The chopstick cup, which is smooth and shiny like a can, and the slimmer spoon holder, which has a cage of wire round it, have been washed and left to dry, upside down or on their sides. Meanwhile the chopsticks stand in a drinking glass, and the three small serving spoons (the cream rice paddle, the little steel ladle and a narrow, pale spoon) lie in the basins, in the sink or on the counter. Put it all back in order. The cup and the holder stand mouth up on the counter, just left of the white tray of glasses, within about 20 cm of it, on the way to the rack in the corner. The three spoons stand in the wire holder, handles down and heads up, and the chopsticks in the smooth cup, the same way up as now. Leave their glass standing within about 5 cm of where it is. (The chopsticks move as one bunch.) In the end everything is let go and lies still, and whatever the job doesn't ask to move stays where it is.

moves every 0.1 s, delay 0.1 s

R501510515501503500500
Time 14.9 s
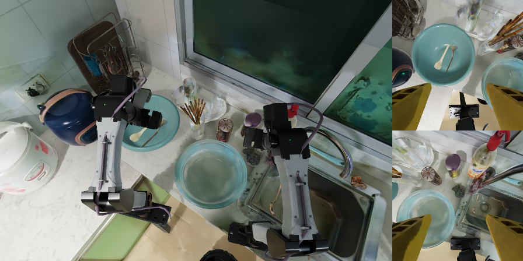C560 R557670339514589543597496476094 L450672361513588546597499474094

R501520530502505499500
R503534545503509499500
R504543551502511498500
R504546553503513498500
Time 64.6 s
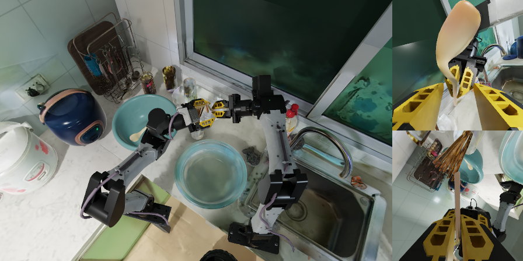C560 R514666368411541521503551414007 L512660362595482526531540414050

L500495503
hold
hold
hold
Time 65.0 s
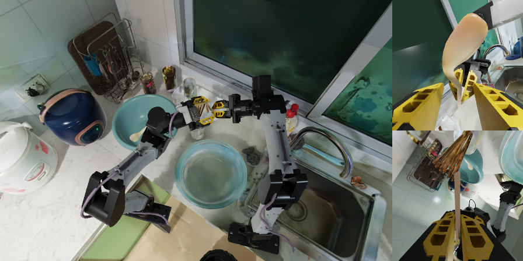C560 R514666368411541521503551414007 L512658363594481527533541415050

hold
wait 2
L500500499500500500460
L500500499500500500460
L500500500500500500470
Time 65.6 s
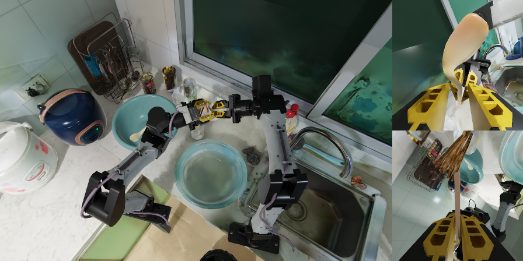C560 R514666368411541521503551414007 L512658363594481527533541415021

L500500500500499500488
L499499502500499500493
L499499502500499500493
L499499501500499500493
R500500500500500500539
R500500500500500500539
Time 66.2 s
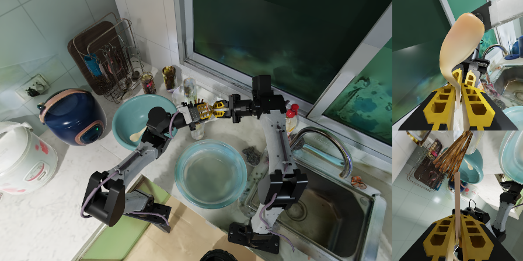C560 R514666368411541521503551414013 L512659363595481526532541415007

R500500500500500500526
L500499498
L500499498
L500499498
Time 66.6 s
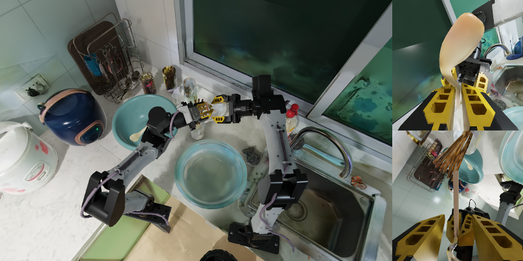C560 R514666368411541521503551414045 L512659364594481528533541415007

L500499498
R516493496 L500499497
R532486491502500499500 L501499497
R544481491512500496500 L491487508498497498493
R552483492521499493500 L481474518495492497493
R545490489528496488500 L469465533492486495493
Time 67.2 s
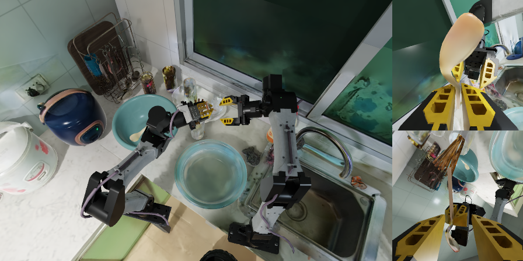C560 R522661363413544521504550413045 L511657365594482529534540415007

R538493487534493484500 L461460542490482493493
R532496482537492480500 L454469553487478493493
R529496475537492478500 L451481560484476493493
R527499474536492477500 L450502567482475494493
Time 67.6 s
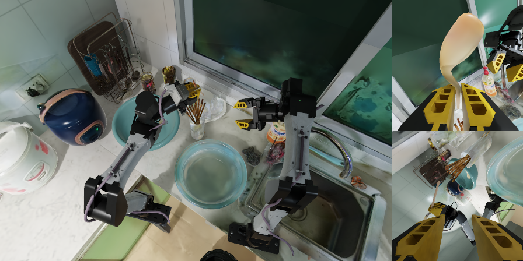C560 R534659359417548530516571432045 L499645378586481548551531420007

R526503477535492476500 L449516571480475495493
R526506479534492475500 L448525571480475495493
R526507479533492475500 L447526569481475495493
R526507478532492475500 L447528567482475496493
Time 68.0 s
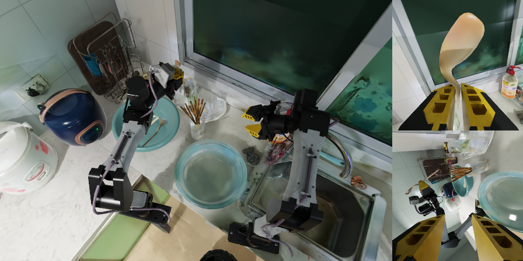C560 R541657351425552542538585463045 L484648399570490571571515431007

R525506478532492475500 L447530566483475496493
R523506479532492475500 L446532565483475496493
R522506480532492474500 L444534564483474496493
R521507480531492474500 L443535563484474496493
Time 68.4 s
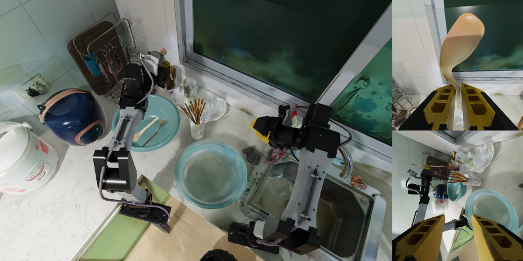C560 R547656344434552554559580494045 L469657419551504586586502449007

R520507480531492475500 L442536562484474497493
R519506481531492475500 L442538560484474497493
R516505481532491476500 L441539559485474497493
R514503481532491476500 L441539556486474496493
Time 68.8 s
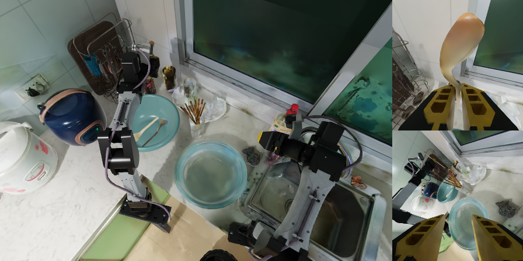C560 R554657337444549567577560521045 L454667438529520593596494472007

R512503482532491476500 L441540554487474496493
R510502484532491477500 L446539547489475497493
R508502485531492477500 L450537541490477497493
R507502487529492479500 L465527525493483498493
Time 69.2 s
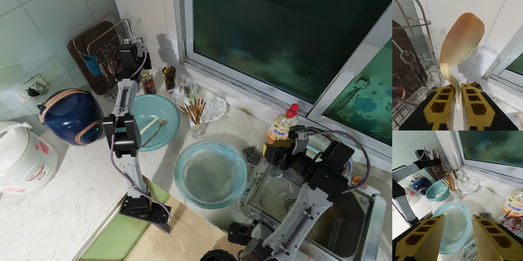C560 R558658330451539578587529540045 L439678455508534594599489496007

R505501488526493482500 L477516513497489498493
R503501493518495488500 L486509504499493499493
R500501496511496494500 L491506503499496499493
R499501498506498498500 L492509502499497499493
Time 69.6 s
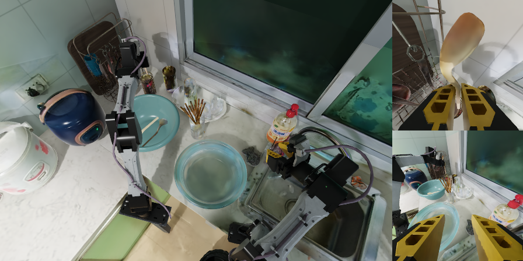C560 R559658327453530583587503549045 L434681460499537593599489505007

R501502499503499500500 L492509503499497499493
R501503499 L493511502498497499493
R502504499 L495510502
R501504499 L498508502
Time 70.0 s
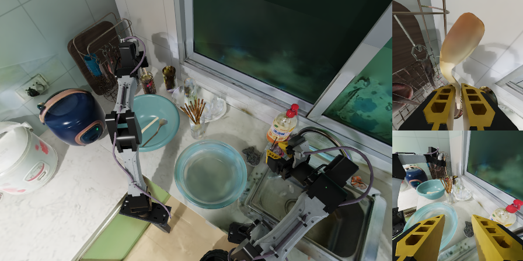C560 R559657326452528583586498551045 L432682460497537593599488508007

R501502499 L499503501
hold
hold
hold
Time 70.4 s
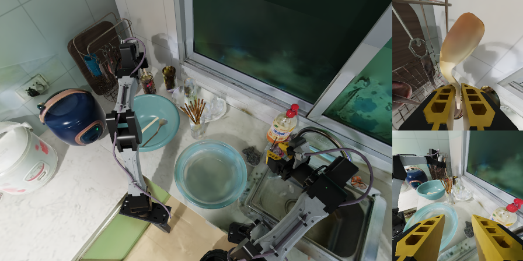C560 R559658326452527583586499550045 L432683460497538592599488509007

hold
hold
hold
hold
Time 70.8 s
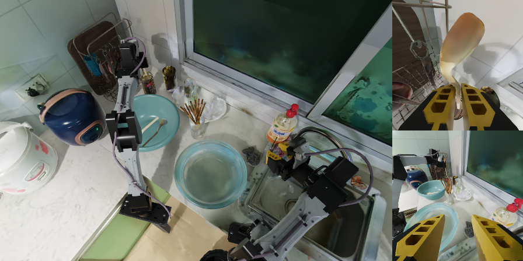C560 R559658326452527583586500550045 L432683460497538593599488509007

hold
L498505500501500499493
L495510500502500498493
L494524499
L496542496497501498493
L500550495495501497493
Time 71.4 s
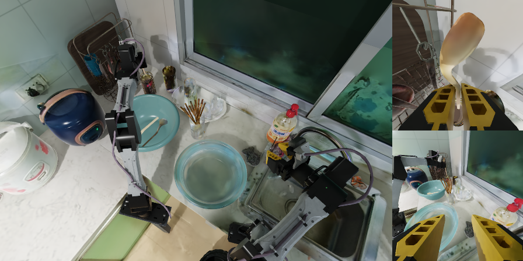C560 R559658326452527583586500550045 L429685462495534594599488510007

L503549495495502496493
L503551495494502494493
L502555496493502492493
L502555496493501493493
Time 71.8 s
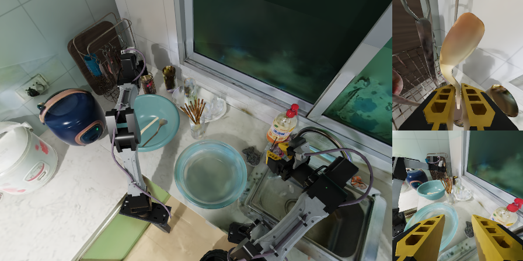C560 R559658326452527583586500550045 L428697461495536593598485510007

L503553496492501493493
L505546496494502495493
L506538496496502497493
L505529495496502498493
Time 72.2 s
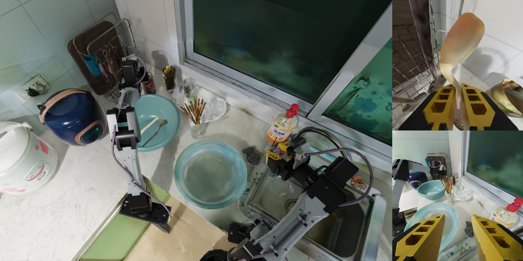C560 R559658326452527583586500550045 L428708462496540592598481512007

L505525494496502498493
L505520494496502498493
L505519495497502498493
L505518495497502498493
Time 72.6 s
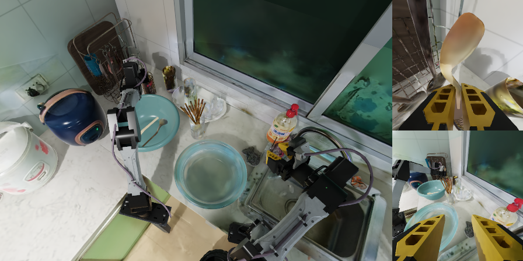C560 R559658326452527583586500550045 L428710461497540592597481512007

L505518495497502498493
L504515495497502498523
L503508497498501499523
L502503499499501500517
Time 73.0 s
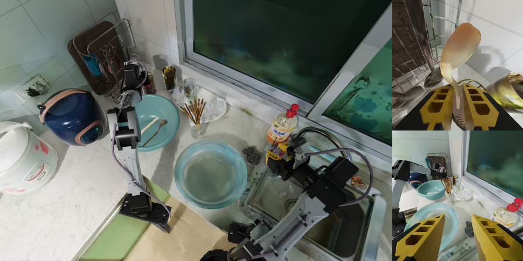C560 R559658326452527583586500550045 L429714460498542591597480511020

hold
hold
hold
hold
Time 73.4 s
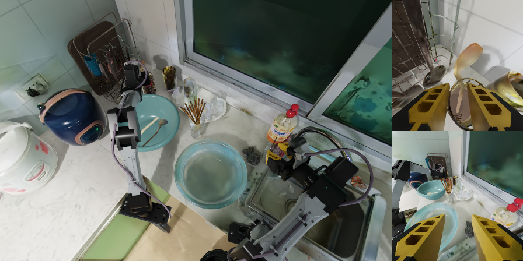C560 R559658326452527583586500550045 L429714460499543590597479511029

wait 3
L500492498
L500484496
L500472487
L500458479503500501500
L502447462502503502500
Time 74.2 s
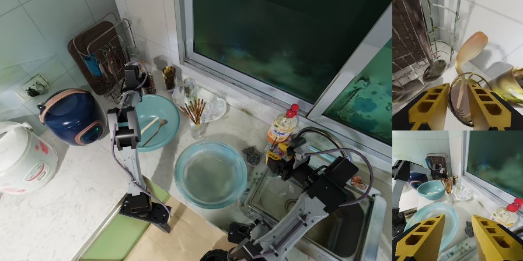C560 R559658326452527583586500550045 L429717457499547588597479512029

L504438451501505504500
L509445444496510507500
L513457440492514509500
L518478442488519511500
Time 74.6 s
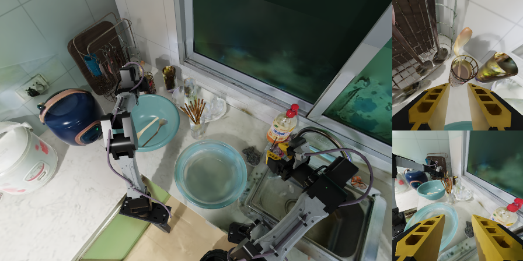C560 R559658326452527583586500550045 L431709440503557582598483509029

L519493444485521512500
L519505448484523513513
L520509451484525513513
L520511455485526512506
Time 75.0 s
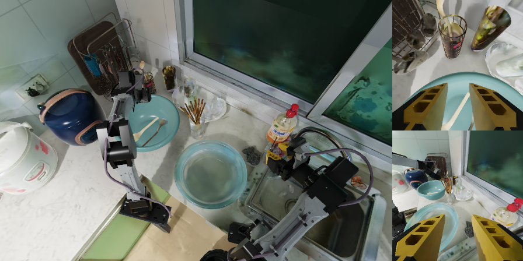C560 R559658326452527583586500550045 L435714420511577562599491493038

L520512457485526512500
L521515459485527512500
L522519461484527511500
L518524463483526512500
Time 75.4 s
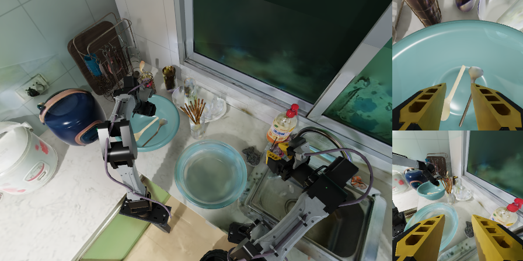C560 R559658326452527583586500550045 L440722403517591537595495470041

L515531464481524512500
L512534469482522512500
L511532473484520511500
L505519484490514508500
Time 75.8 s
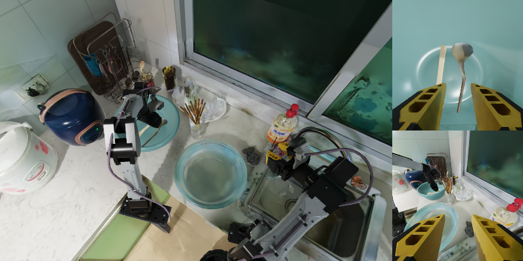C560 R559658326452527583586500550045 L445731391514598512586494449041

L501508492496508505500
L498500498500504504500
L499498499501503503500
L499498499500502502500
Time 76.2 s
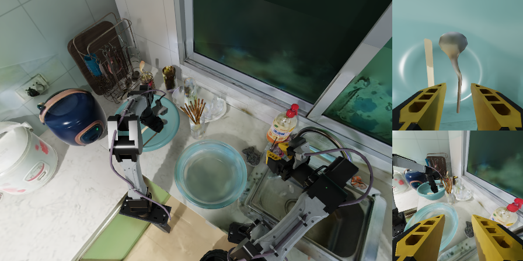C560 R559658326452527583586500550045 L445735388511599505582493443041

L500497499
L500497500
L501497501
L501497501
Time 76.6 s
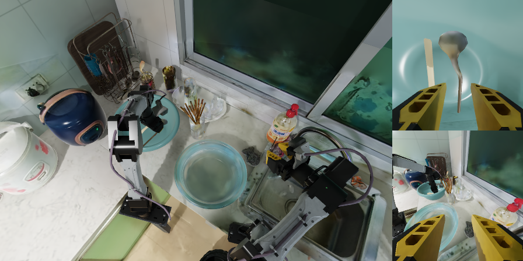C560 R559658326452527583586500550045 L445735388511599504581494442041

L501497501
L500497501
L500497501
L500497501
L500497502
L500497502
L500497502
L500497502
L500497502
L500497502
L500497502
L500498502
L500498502
L500498502
L500498502
L500498502
L500498501
hold
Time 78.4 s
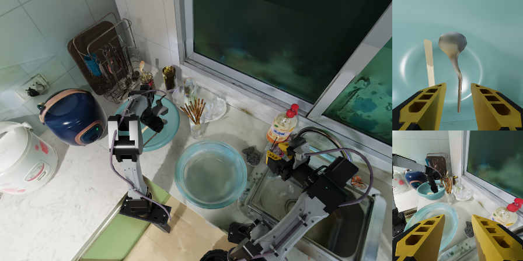C560 R559658326452527583586500550045 L445734388510599504581494441041

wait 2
L501508500502501502500
L502517500502501503500
L503527496501502505500
L503534488498502505500
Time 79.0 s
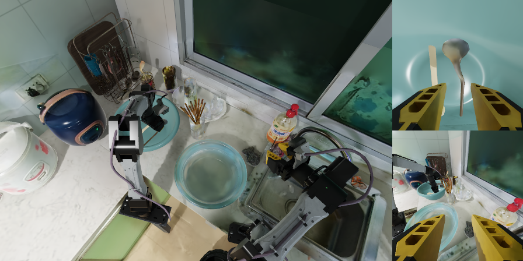C560 R559658326452527583586500550045 L446736391509599509580498440041

L501528487497501504500
L499520487496500503500
L498515488496499502500
L498514489496499501500
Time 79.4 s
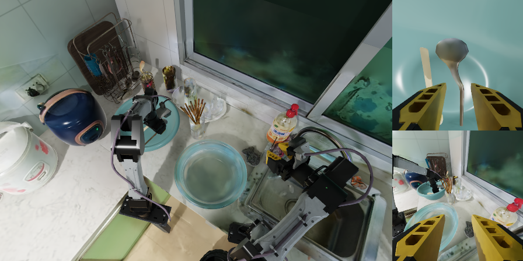C560 R559658326452527583586500550045 L447740390505599510579502438041

L499514489496499500500
L499513490496499500500
L499511491496499500500
L500508495
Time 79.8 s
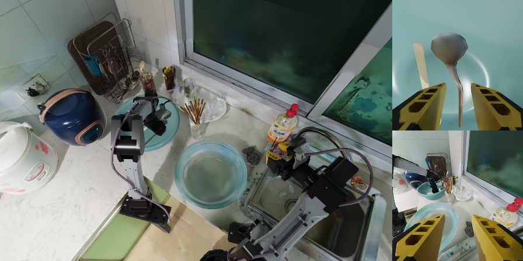C560 R559658326452527583586500550045 L446742389505599509579502438041

L500506497
L500505498
L500505498
L500505498
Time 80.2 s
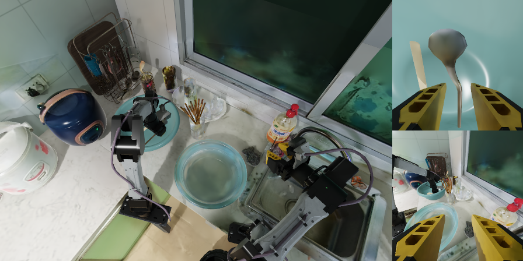C560 R559658326452527583586500550045 L446742388505600508579501439041

L500504499
L500503499
L500502500
hold
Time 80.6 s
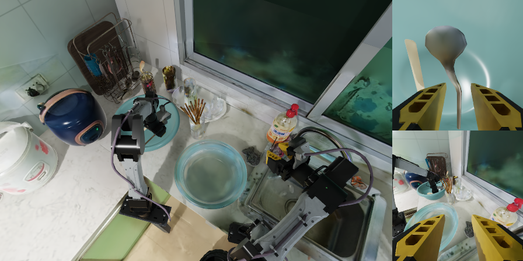C560 R559658326452527583586500550045 L446743387505600507579500439041

hold
hold
L500500501501500500460
L500500501501500500460
L500500500500500500483
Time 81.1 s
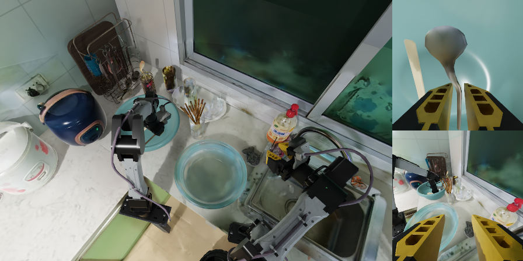C560 R559658326452527583586500550045 L446743388505600507579500439012

L500499499500500500493
L500499499500500500493
L500499499500500500493
L500485499
L499470499
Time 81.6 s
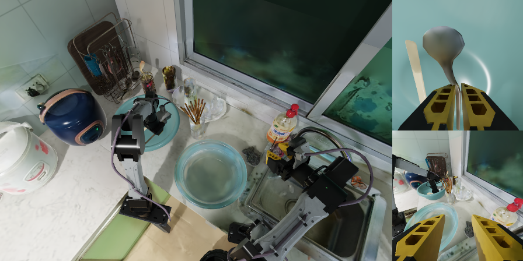C560 R559658326452527583586500550045 L446743388505600507579500439007

L497451506505499499493
L495434518512497498493
L491418532521495496493
L486409539527492494493
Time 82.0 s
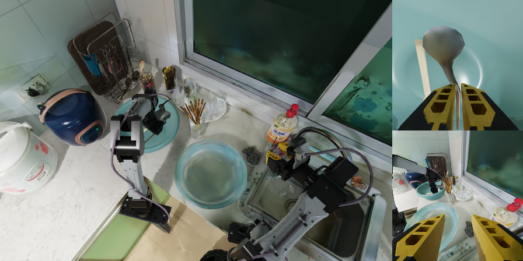C560 R559658326452527583586500550045 L446735385505600503580498440007

L483410546531489492493
L484414549533488490493
L488419556535488488493
L490421560536488487493
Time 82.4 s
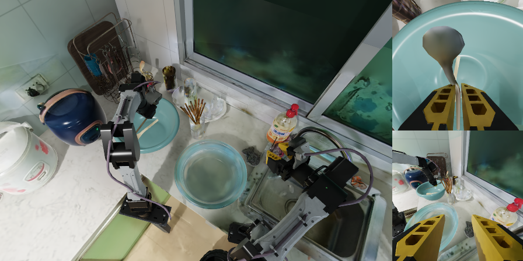C560 R559658326452527583586500550045 L441715399508595531586509450007

L491422562536487486493
L492423562536487486493
L491428562535487485493
L490436561533487485493
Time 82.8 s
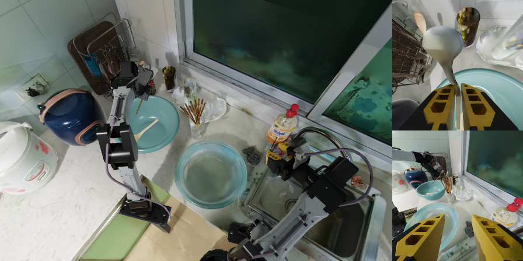C560 R559658326452527583586500550045 L438697421511574566593516467007

L489451562530488484493
L487463562529488484493
L486475559528489484493
L485480556527489485493
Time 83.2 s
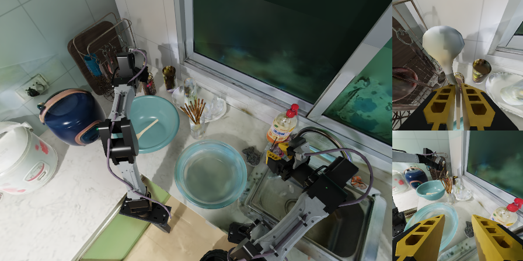C560 R559658326452527583586500550045 L436685444509543590598512485007

L484486548524489486493
L484489543522490488493
L487487526514492491493
L491483513508495495493
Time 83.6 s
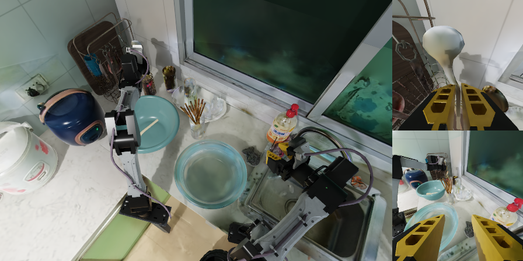C560 R559658326452527583586500550045 L434687461505518598600501495007

L494475504507497498493
L495469503508498500493
L496472503507498500493
L496473503506499500493
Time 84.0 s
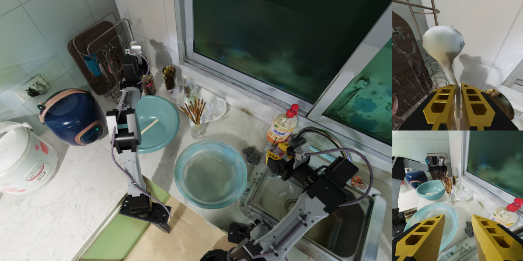C560 R559658326452527583586500550045 L433688463502517599600498498007

L497478502505499500493
L498487501503499501493
L498495500
L498496500
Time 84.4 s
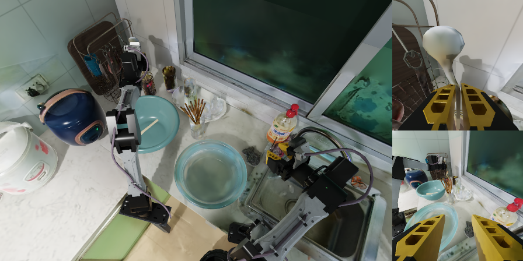C560 R559658326452527583586500550045 L433683464501513599600498499007

L499496500
L499497499
L499498499
hold
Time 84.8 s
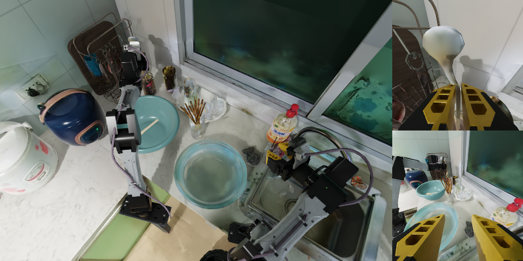C560 R559658326452527583586500550045 L432682464501512599600498499007

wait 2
L502504499499501501493
L504510499499501503493
L505521500499501503493
L505535500497501502493
L505557500492501501493
L504571501489501501493
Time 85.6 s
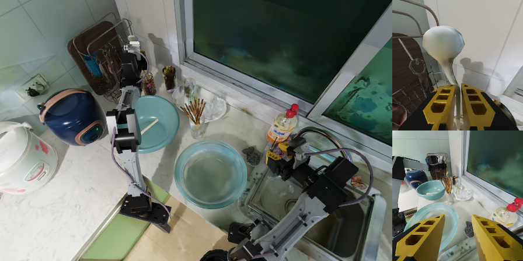C560 R559658326452527583586500550045 L432681464501507600600500499007

L504578503486501501493
L505583503484501501493
L505574501486501501493
L505565499488501500493
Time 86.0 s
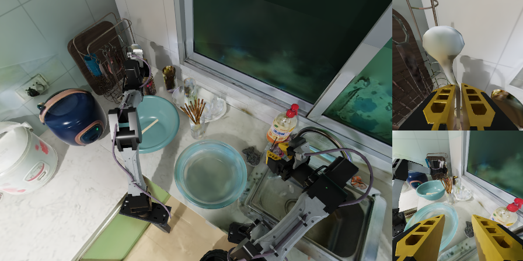C560 R559658326452527583586500550045 L432696465501514599600502499007

L504555498491500500493
L504551497492500500493
L504545496493500500493
L504541496493501500493
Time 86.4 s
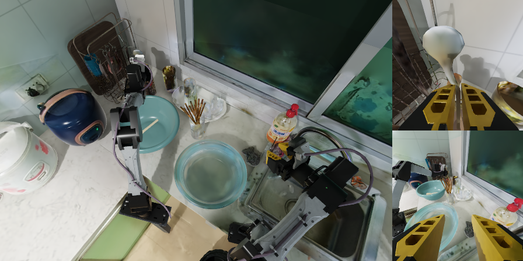C560 R559658326452527583586500550045 L432703465500517599600502499007

L504537496492501500493
L505537496492501500493
L505536496492501500493
L505537496492501499493
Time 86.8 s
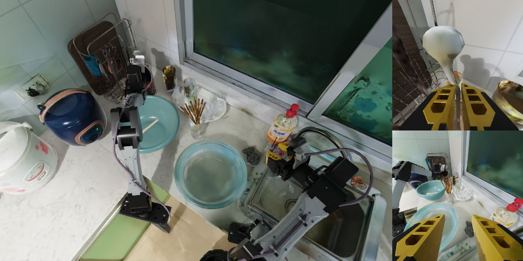C560 R559658326452527583586500550045 L432704465500517599600502499007

L504532497493501499523
L504521498495501500523
L504506499498501500517
L504496500
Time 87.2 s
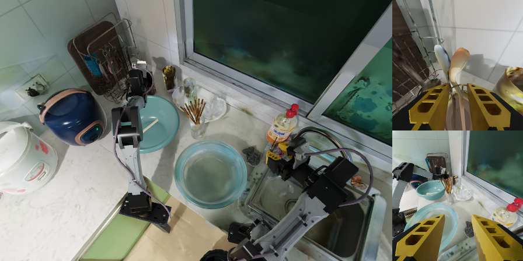C560 R559658326452527583586500550045 L432714464501524597600502499028

L504495500
L503495500
L501495500
L499495500
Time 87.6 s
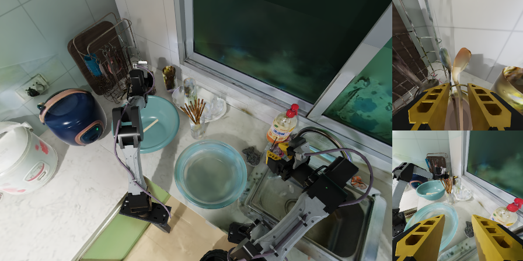C560 R559658326452527583586500550045 L433714464501524597600502498029

L499495500
L499495500
L499495500
L499495500
L499495500
L499495500
L499496500
L499495500
L499496500
L499496500
L500496500
L500496500
L500496500
L500496500
L500496500
L500496500
L500496500
L500496500
L500496500
L500496500
L500496500
L500497500
hold
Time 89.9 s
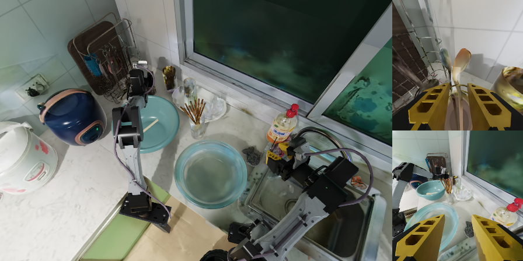C560 R559658326452527583586500550045 L433714464501524597600502498029

hold
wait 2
L500492498
L500483495
L500475482
